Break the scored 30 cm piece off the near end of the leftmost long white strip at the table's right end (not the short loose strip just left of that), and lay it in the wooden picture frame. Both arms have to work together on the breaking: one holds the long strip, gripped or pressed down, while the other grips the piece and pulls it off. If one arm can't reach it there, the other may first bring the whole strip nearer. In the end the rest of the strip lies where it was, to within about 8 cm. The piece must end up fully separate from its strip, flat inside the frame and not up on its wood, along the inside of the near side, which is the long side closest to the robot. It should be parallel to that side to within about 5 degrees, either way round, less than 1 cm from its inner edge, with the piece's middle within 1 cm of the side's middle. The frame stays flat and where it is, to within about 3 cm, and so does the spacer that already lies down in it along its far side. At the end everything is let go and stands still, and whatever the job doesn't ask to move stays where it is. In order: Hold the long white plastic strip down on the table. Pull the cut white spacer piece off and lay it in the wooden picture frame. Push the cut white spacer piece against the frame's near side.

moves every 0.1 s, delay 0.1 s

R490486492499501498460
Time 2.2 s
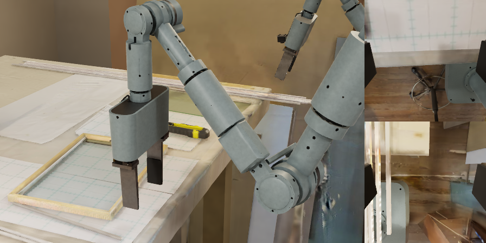C523 R573630660470595508534503594088e651620646 L484629475501600500538500592088e541609446

R483475485499502494460 L499499498
R476469483499501494474 L499499498
R475468483499501494491
R476468483499501494500
R476469483498501495500
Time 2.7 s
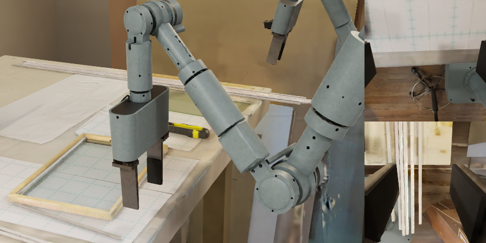C523 R563616651480598506536501593045e626613647 L484629475501600500538500592088e541609446

R477469483498502495500
R477469483499502494500
R487483491500501496500
R498497498
R503502501
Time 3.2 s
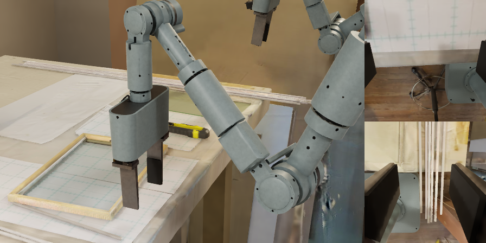C523 R552602643486599505537501593044e604601645 L484629475501600500538500592088e541609446

R503502501
R503503501
R502502500
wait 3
R497501501e500500500
R488503504499500500500e497498500
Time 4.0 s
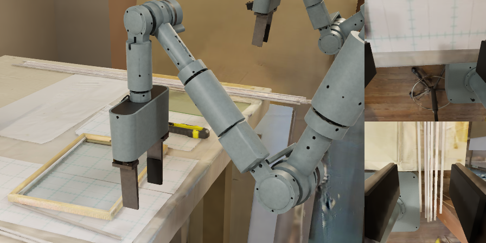C523 R553603644487599505538500593044e604601645 L484629475501600500538500592088e541609446

R478506506498500499500e494495500
R469511509e492493501
R461515511498499498500e490491501
R458519512498499498500e488489500
R456523513498500498500e487488500
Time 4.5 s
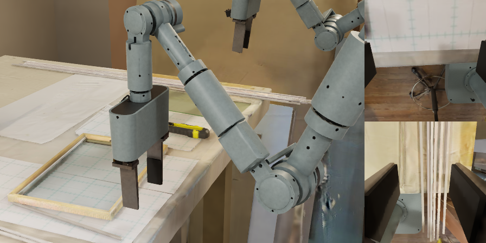C523 R537609648490599502538502592044e601598645 L484629475501600500538500592088e541609446

R457528514498500497500e486486500
R460531514499500497500e486486500
R464533513499500497500e486486500
R469534511499499496500e487486500
R475533510500499496500e488486500
